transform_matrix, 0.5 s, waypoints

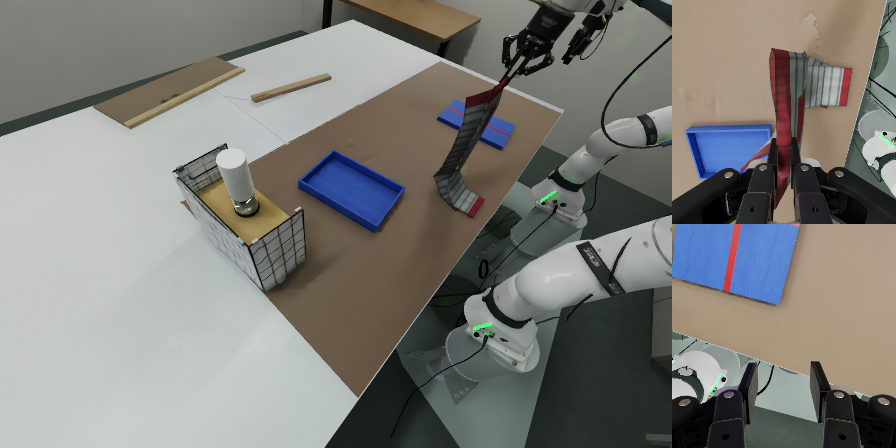R 311 -571 327, 0 0 -100, 34 -94 0, 40. L 384 99 410, 11 2 -99, -99 -6 -11, 12. Camera 264 981 717, 32 -49 -81, -74 -66 11
right matrix: 0.939 0.343 0.001 0.311 0.343 -0.939 0.001 -0.571 0.002 -0.001 -1.000 0.327; gripper: 0.040
left matrix: 0.063 -0.992 0.106 0.384 -0.998 -0.062 0.019 0.099 -0.013 -0.107 -0.994 0.410; gripper: 0.012

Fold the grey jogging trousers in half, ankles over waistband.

right matrix: 0.939 0.343 0.001 0.311 0.343 -0.939 0.001 -0.571 0.002 0.000 -1.000 0.328
left matrix: 0.043 -0.991 0.130 0.443 -0.999 -0.043 0.001 0.102 0.004 -0.130 -0.992 0.359; gripper: 0.000
